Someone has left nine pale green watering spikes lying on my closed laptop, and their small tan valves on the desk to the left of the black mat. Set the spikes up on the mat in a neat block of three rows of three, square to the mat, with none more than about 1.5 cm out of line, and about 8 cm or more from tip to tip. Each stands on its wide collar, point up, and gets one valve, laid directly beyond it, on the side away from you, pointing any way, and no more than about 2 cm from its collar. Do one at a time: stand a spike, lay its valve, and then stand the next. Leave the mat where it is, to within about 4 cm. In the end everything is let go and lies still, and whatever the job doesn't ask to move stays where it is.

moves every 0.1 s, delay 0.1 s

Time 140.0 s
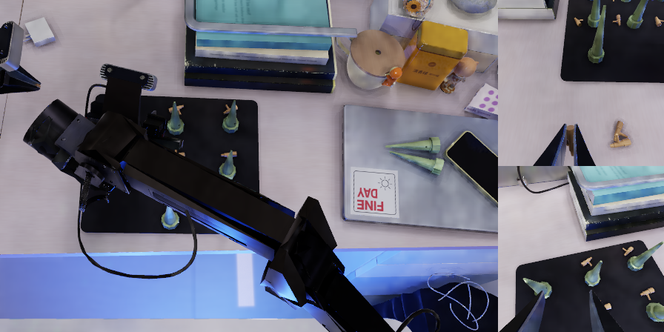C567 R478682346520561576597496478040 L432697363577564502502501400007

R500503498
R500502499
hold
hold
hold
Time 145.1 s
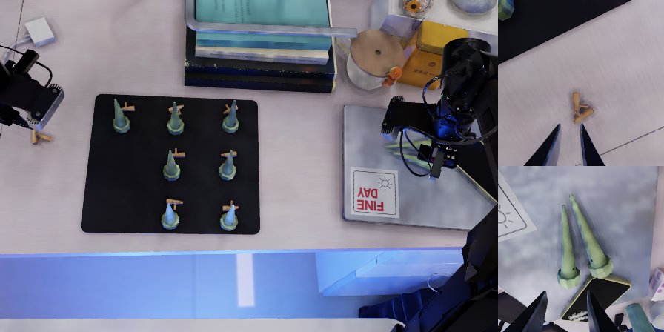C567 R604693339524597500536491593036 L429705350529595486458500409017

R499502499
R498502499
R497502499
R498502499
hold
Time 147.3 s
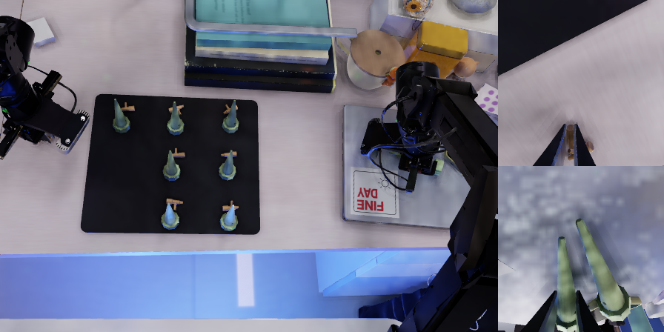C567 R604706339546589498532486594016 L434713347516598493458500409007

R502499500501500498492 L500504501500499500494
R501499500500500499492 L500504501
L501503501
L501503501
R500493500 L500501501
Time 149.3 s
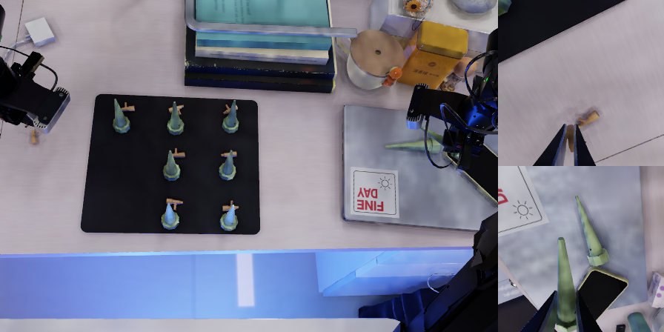C567 R605686339503600499534500594016 L430707351525596489459501409007

R495494500500499507490 L500493498498501497494
R495497500500499505490 L501494497498501497494
R495499500501499503490 L502496497
R495500501501499503490 L502496497
R496499501 L501496497
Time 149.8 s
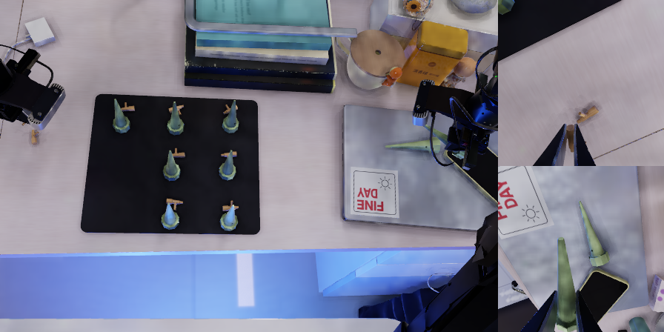C567 R605684339498600499533502594016 L429706351527595488458500409007

R496498501 L502496497
R498499501 L501497498
L501497499
L500497500
L500498500
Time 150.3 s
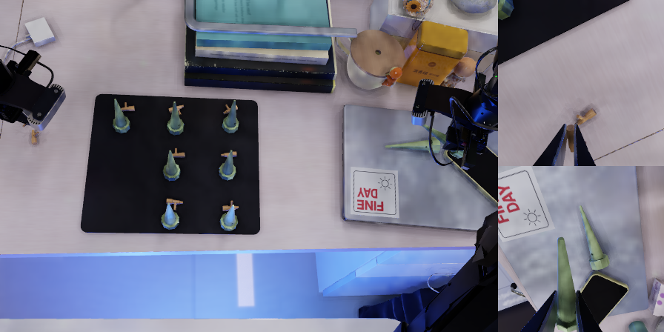C567 R604684339496600499533502595016 L430706350528595486458500409007

hold
hold
hold
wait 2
R489497499503504499490 L500499500501498499494
R479495498506508498490 L501498501501497498494
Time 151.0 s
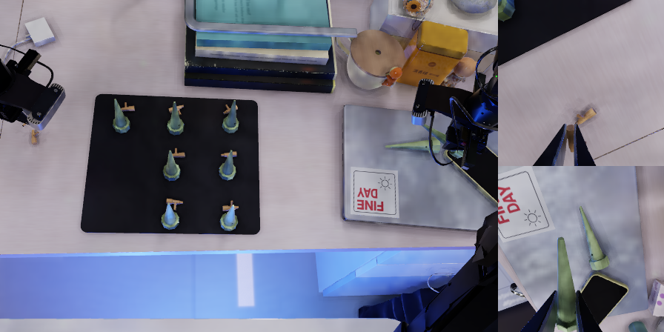C567 R603684339496600500533501594016 L430706350529595486458500409007

R469493499509510498490 L501497502501496497494
R467493500509512499490 L501497501500496497494
R466493500509512499490 L501496501500496497494
R466494500509513499490 L502496500500495496494
R467494500509513499490 L502496500500495496494
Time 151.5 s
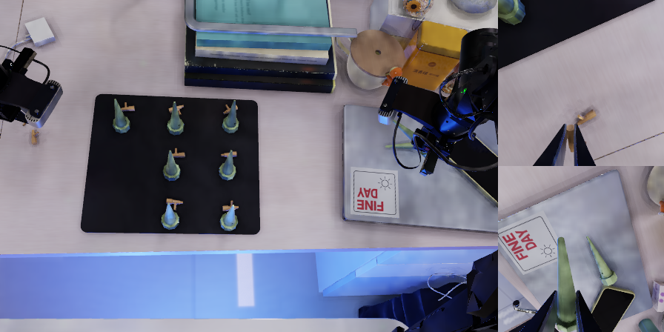C567 R588680337498599513545489588016 L430704350534593488462502407007

R468494500509513499490 L502496501500496496494
R468493500510513499490 L502496501500496497494
R467494500510513499490 L502495501500495497494
R467494500510513500490 L502494501500495496494
R467494500510513500490 L502494501500496496494
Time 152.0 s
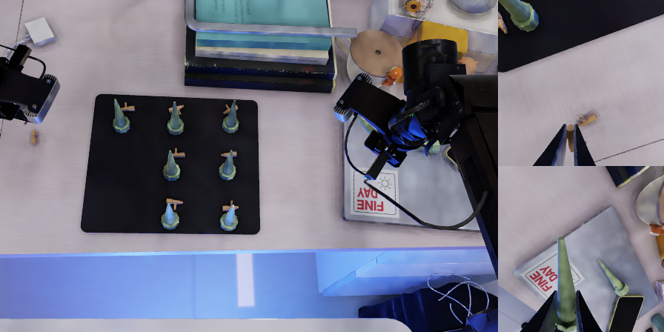C567 R570677335502596526559478578016 L431702350539591491468504405007

R468494501510513501490 L502494500499496496494
R468494501511513501490 L502494500499496496494
R467495501511514501490 L503493500500495496494
R467494501511514501490 L503492500500495496494
R467495502511513502490 L503492501499496496494
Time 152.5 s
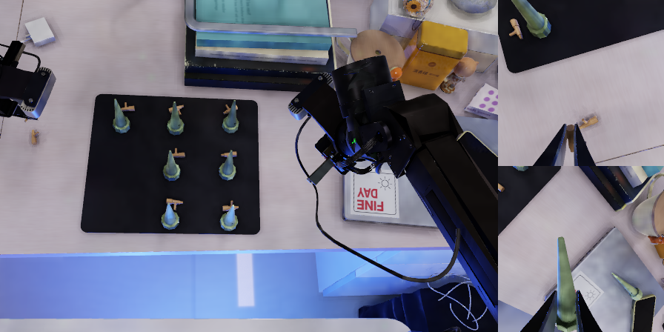C567 R553674333505592539570469564016 L432699350545589493474506404007

R467495502512513502490 L503493500499496496494
R467496502512513503490 L504493500499496496494
R467496501512513503490 L504492500499496496494
R466496502512513503490 L504491500499496496494
R465495502512512503490 L504491500499495496494
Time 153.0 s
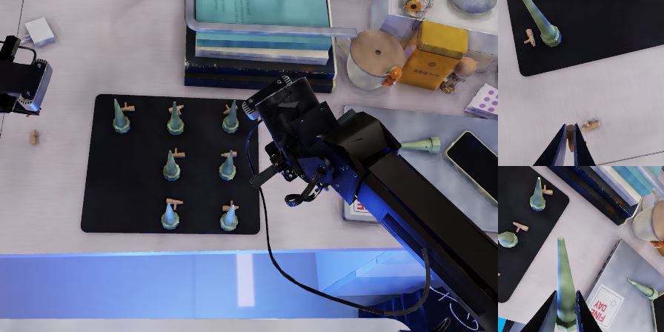C567 R536673330509585551580463547016 L433696351550586496479507402007

R466494503513512504490 L505491501499495496494
R466494502513512505490 L505492500499496496494
R466495502513512505490 L505493500499496496494
R465495502513512505490 L506492501499496495494
R466496502514511505490 L506494501499496495494
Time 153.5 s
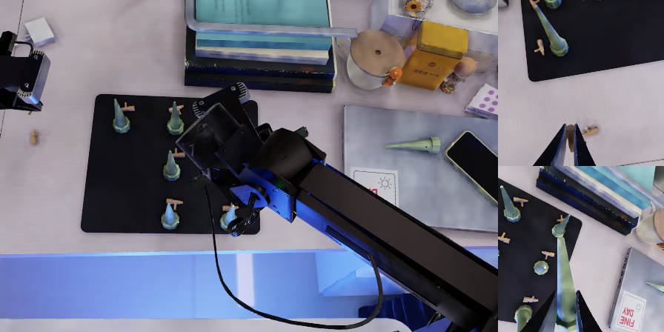C567 R518671329512577563588462530016 L435692351555583498485507401007

R467496501514511505490 L506494500499496496494
R466496501514511505490 L507496501499496496494
R466496501514510505490 L507498502499496495494
R467497500513510505490 L507501502499496495494
R467497500513510506490 L507502502499496496494
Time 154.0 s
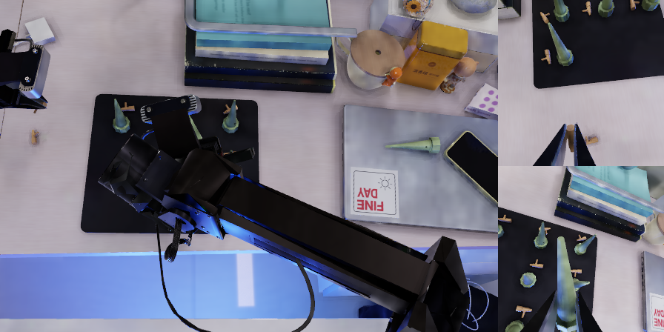C567 R500671327515567573593466513016 L438691351560580499491506401007

R467497499514509506490 L506502503499496496494
R467497499514509506490 L506503503500496495494
R467496499515509506490 L506504502500496495494
R468496499515508506490 L505505502500496495494
R468498500514508506490 L505504503500496495494
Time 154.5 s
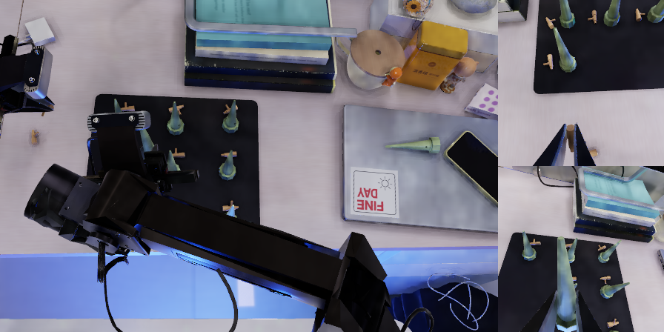C567 R482672326517556581597474497016 L440693351565576502497505400007

R467499500514508506490 L504504503499496496494
R472507503515507505490 L504503503499496496494
R476515505515506505490 L504503502499496495494
R485522510515506507490 L503503502499496495494
R492525513515506508490 L503503502500496495494
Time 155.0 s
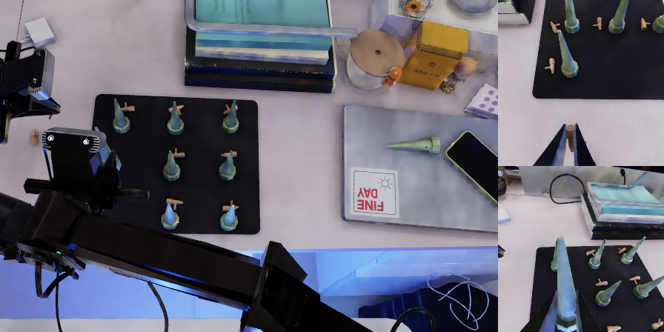C567 R467678326520543588598485485016 L442695351569572504502503400007

R498526515514505508490 L503503502500497495494
R501528516513504506490 L503502503500497495494
R502528515509503504490 L502502503499496495494
R502525515507502503490 L502503502498496495494
R502526511505502501490 L502503502499497495494
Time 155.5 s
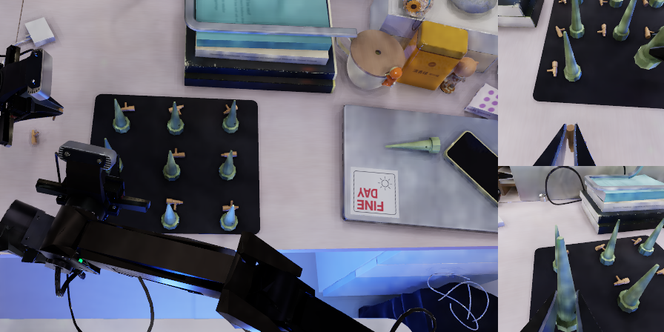C567 R467694332521534592598495479016 L443696351573568506507502400007

R501526508504501500490 L503503501499497495494
R501519504504501500490 L502502501499498496494
R501513503504501500490 L501501502
R501505502504501500524 L501501502
R501501502504501500524 L501501501
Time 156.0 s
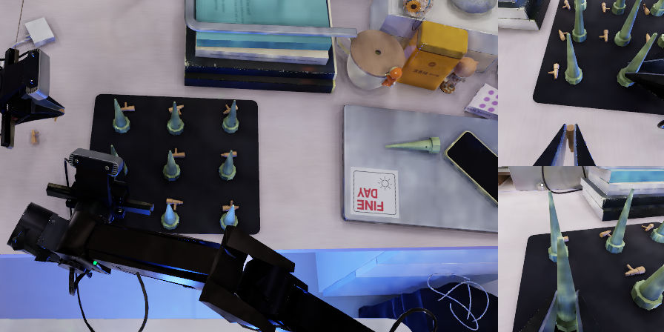C567 R467705334521534592598496479020 L443696351576565508510500400007

R502498502504502500516 L501502501
R502497501504502500500
R503497501503502499500
R503497501504502499500
R502498501503501500500
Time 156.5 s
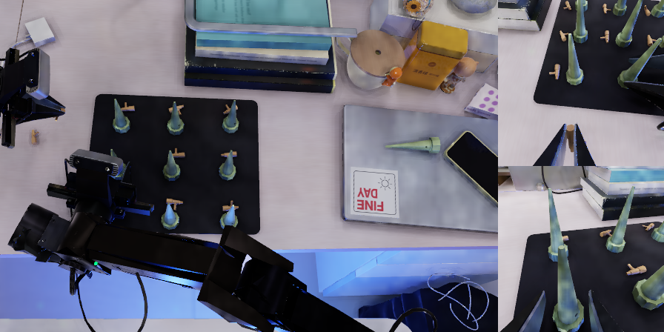C567 R467706334521532592598496479039 L444697352576564508510500401007

R500491497
R498484494
R498474490496500501500
R499466488492500503500
R503466489487500504500
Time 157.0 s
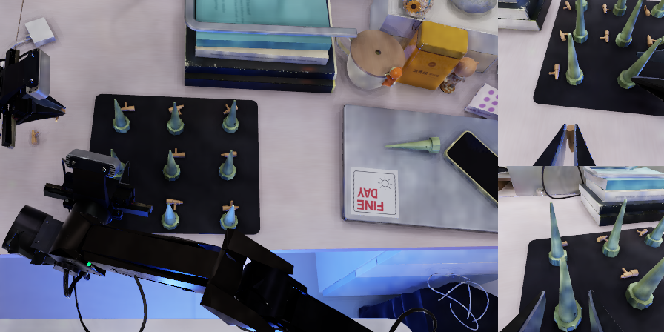C567 R467700332522533592597495478039 L444697352577564508510500401007

R505472490485500504500
R506479491485500503500
R505489495490500501500
R505491496492500501500
R504490496492500502500
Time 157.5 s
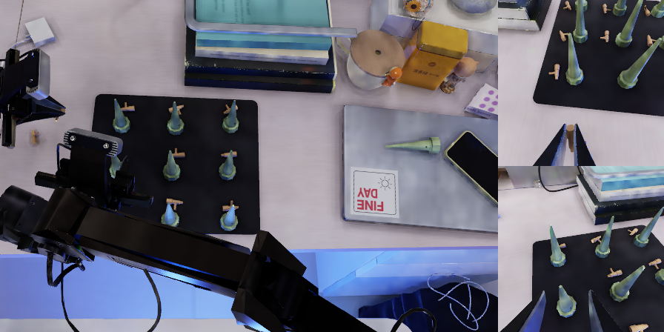C567 R468689329521549585597496478039 L444697352577564508510500401007

R504488497492500502500
R504488497494500502500
R504491497494500502500
R503491497494500502500
R503491497494500502500
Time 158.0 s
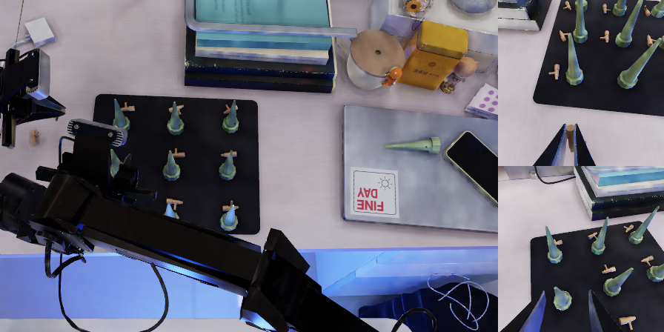C567 R469685329521557580597495478039 L444697352577564508510500401007

R503491497495500502500
R502494497496500501500
R501495498
R501498498
R501501498
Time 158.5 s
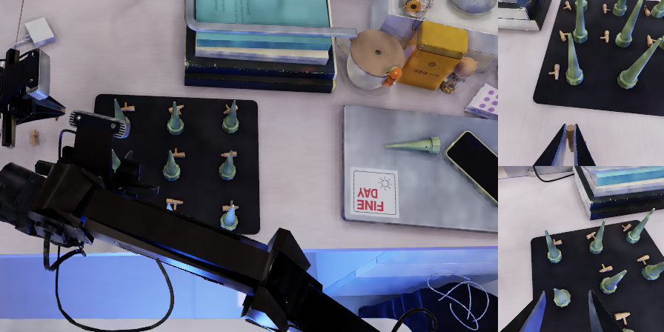C567 R470682328520560578597496478039 L444697352577564508510500401007

hold
hold
hold
hold
hold
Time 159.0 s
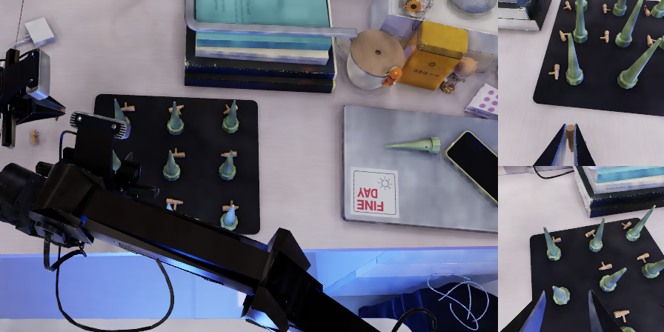C567 R470682328520561577597496478039 L444697352577564508510500401007

hold
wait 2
R511493502 L507502497
R522487504 L515505493
R527481506500499501500 L523507491
R528481507499498500500 L527506490
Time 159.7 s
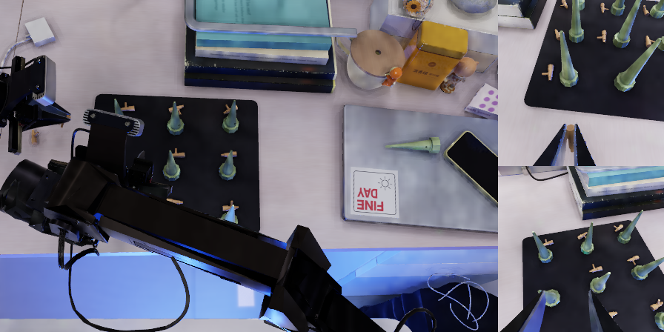C567 R476679328520562576597495478039 L447699349577564507511498401007

R528485506495495495500 L528507490
R529486505492492491500 L528508491
R531488505490490489500 L527509492
R532489505490489488500 L525510494
R532492505489489488500 L519510498502498502494
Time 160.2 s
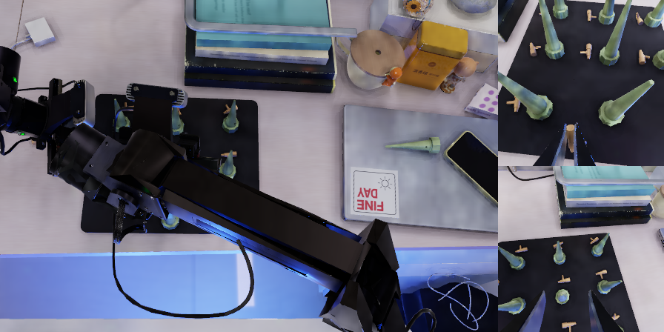C567 R492671331521567571598484487039 L461704343577563507510498401007

R533493505489489488500 L515510501502498502494
R534495505489488488500 L509508503502499502494
R534496504489487489500 L506506504502499502494
R533498505489487490500 L502504504502499502514
R533500505489487490500 L500503503501499502511
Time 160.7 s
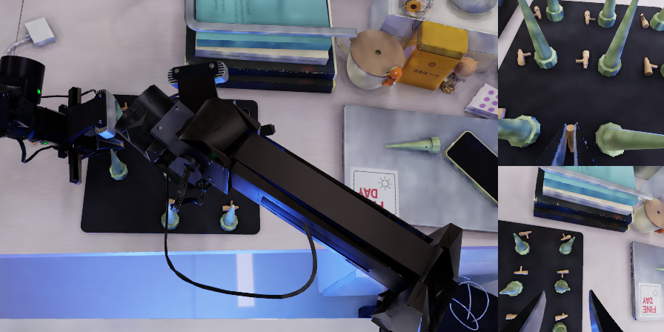C567 R510666334522575562594467506039 L467708342577563508511499401008

R533502506489487490500 L499502502501500502507
R532503506489487491500 L499502502
R532505506489486491500 L495498501
R532506505489486492500 L491493501
R531508506489485492500 L484485499
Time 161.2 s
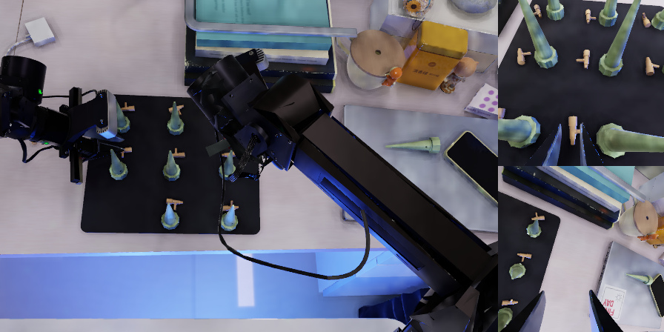C567 R528667336523582552586457529039 L467708342577563508511499401017

R531509506489485493500 L479478499
R531511507489485493500 L478476498500496508500
R530511507489485494500 L480478497499493515500
R529513507489485494500 L479480498499490519500
R529514506489484495500 L477483498498489519500
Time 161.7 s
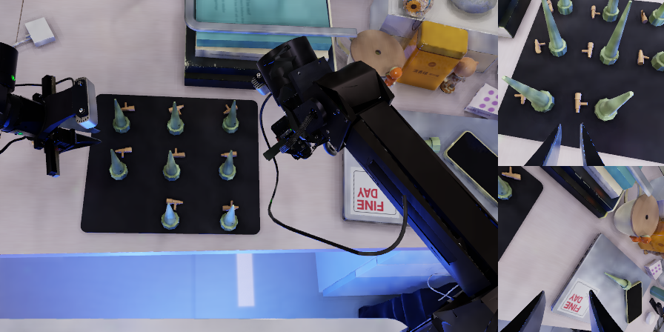C567 R546671339524588541573456552039 L458698342568572513517501402017

R530515506489484495496 L474487498498488519500
R530514507489484495500 L473489498499487520500
R530515507489484496500 L471497498499487520500
R529516507489484496500 L470504499500487520500
R529518507489483497500 L470512499500487520500
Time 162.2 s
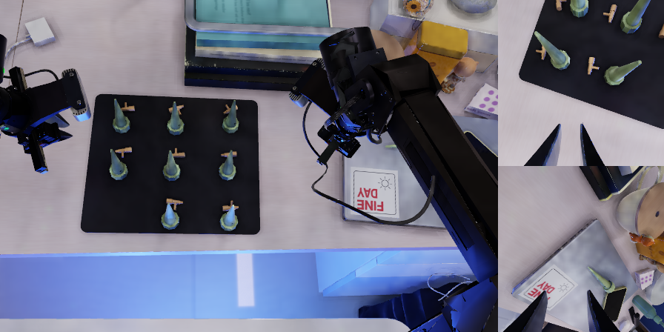C567 R563676341524592530557462573035 L446693341541589521534506406017

R529517507489483497500 L472515500501487519500
R530517507489483497500 L474516502503487519505
R531517507488483497500 L475516503504486519505
R530516508489483499500 L477517504505486519500
R530516507489483499500 L477517504505486519500
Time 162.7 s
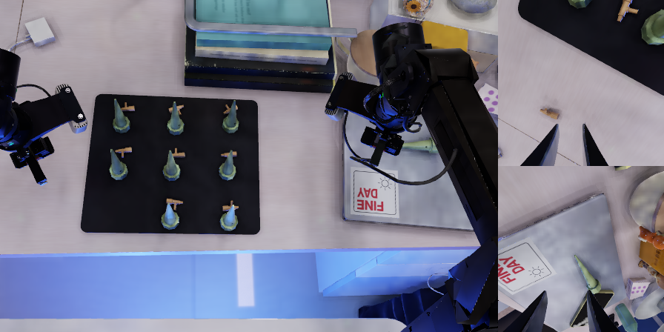C567 R579683344524595519537473589035 L435702339509596526548518414021

R530516506488483499500 L484509505504468506500
R530516506488483499500 L491502505504451492500
R517511503492488501500 L495498504504463491500
R514510503493489501500 L496498503503465491500
R514510504493489501500 L497498503503463490500
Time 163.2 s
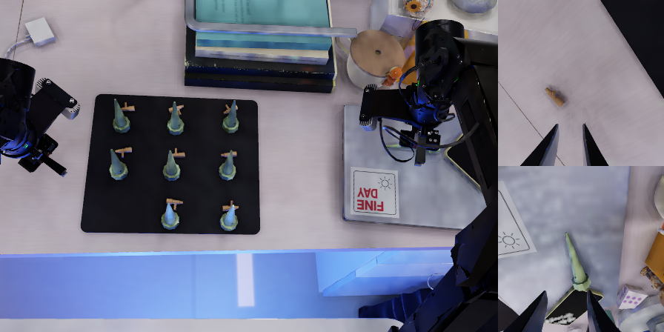C567 R593688346523597509517487598035 L431706339495596528582520447022

R518512503493490501500 L497499503503463490500
R511509502495493501500 L497499503503474494500
R508507503495493501500 L496498503503478495500
R506507503495493502500 L496498503503479495500
R508508501495494502500 L496498502502480496500
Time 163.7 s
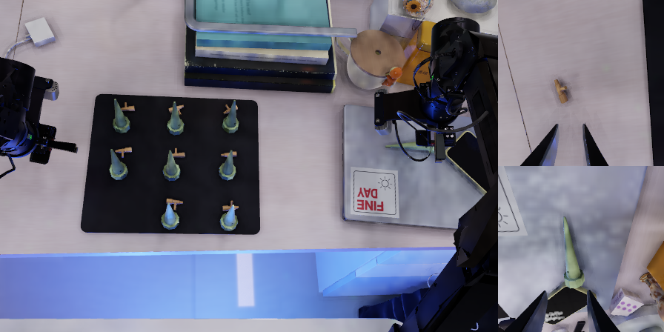C567 R600691348522597504506494600035 L432706339495596529599508489022

R506508500496495501500 L497498502502482497500
R505507501497495501500 L497498502502484497500
R505506502497495501500 L497498502502485497500
R506506503496496501500 L497498502502485497500
R504506501496496501500 L496498503502487498500
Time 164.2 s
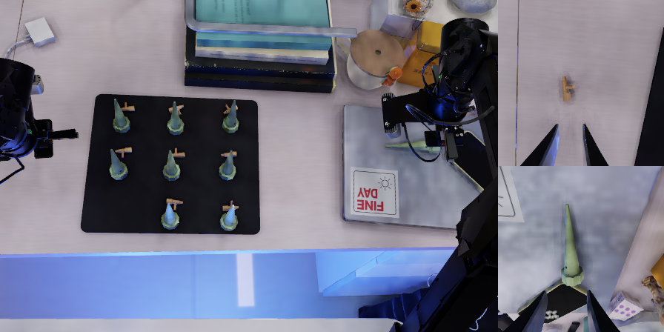C567 R603693348522598501500499600035 L432706339496596529599500514022

R501506500497497502500 L496498502502492500500
R499504500 L497498502501497501500
R498504501 L497498503
R498504500 L497498502
R498504500 L497498502
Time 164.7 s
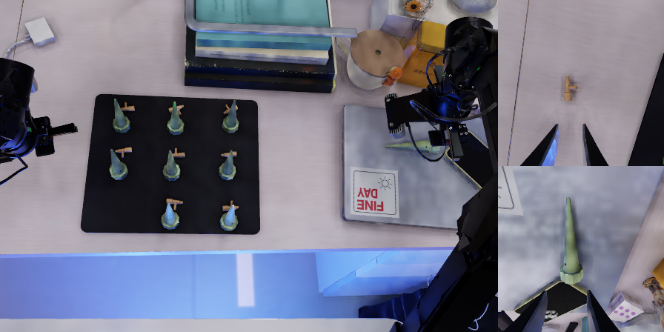C567 R605693348522598500498501600035 L432706339496596529597498522022

R499503500 L497499502
R499502500 L497499501
L498499501
hold
hold
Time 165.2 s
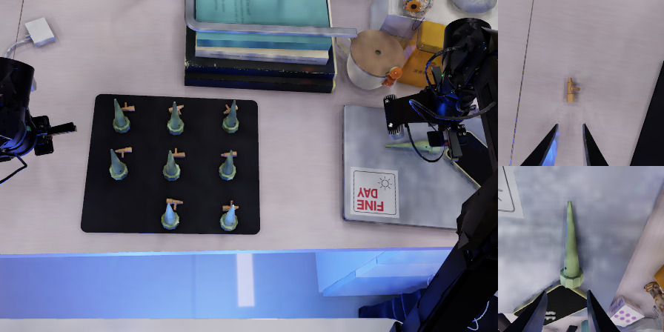C567 R604694348521598499497502600035 L431705340494595529597499523022

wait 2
R501507501500500493500 L498504506501500500500
R502513501501500487500 L496509511502500501500
R503518502501500483500 L496513514503500501500
R504518503502501482500 L496513514503500501500
R504516503503501486500 L498513510
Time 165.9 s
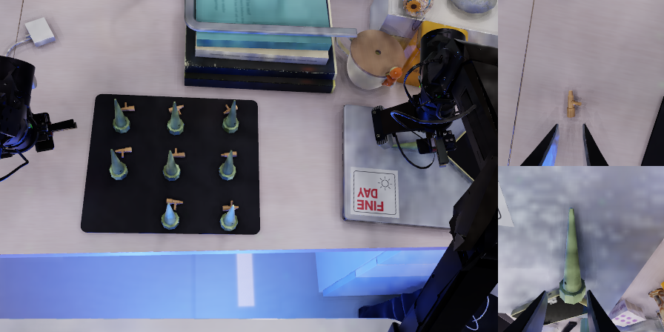C567 R604700348534594498496503600035 L430709343493595531597499524022

R504516503502501490500 L499514506
R504513503502501494500 L500511502
R503510502502501497500 L500509501
R502505501 L500505501
R501502501 L500503500
